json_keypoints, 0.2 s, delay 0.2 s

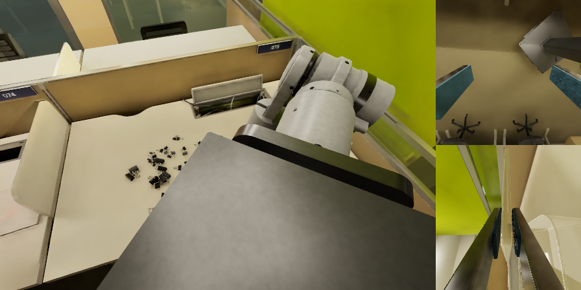R -98 -672 112, -14 -99 -4, 0 4 -100, 12. L 414 411 400, -4 -5 -100, -66 -75 6, 94. Base. Head -63 52. Camera 28 -58 861, 29 -53 -80, -89 -45 -2
{"right": {"points": [-80.6, -553.8, 116.8, -97.6, -673.1, 127.6, -97.5, -671.8, 96.2]}, "left": {"points": [418.3, 416.8, 519.8, 376.0, 368.7, 403.4, 451.8, 453.6, 396.6]}, "base": [0.0, 0.0, 0.000], "head": [-1.100, 0.906]}

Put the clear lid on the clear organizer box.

{"right": {"points": [-87.1, -562.5, 119.6, -95.3, -682.5, 125.8, -95.6, -681.8, 105.8]}, "left": {"points": [418.2, 417.0, 519.8, 376.0, 368.8, 403.4, 451.7, 453.8, 396.6]}, "head": [-1.099, 0.906]}
